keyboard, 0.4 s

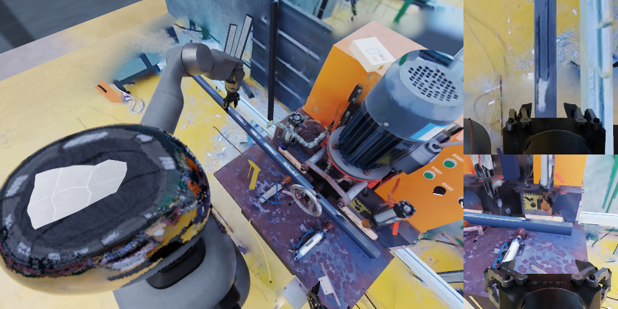R 329 848 -44, 53 57 63, 76 2 -65, 102. L -6 994 839, -4 100 6, 79 -1 62, 57. Camera 1016, 0 88 48, 100 0 0

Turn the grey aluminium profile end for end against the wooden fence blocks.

L> a12 w14
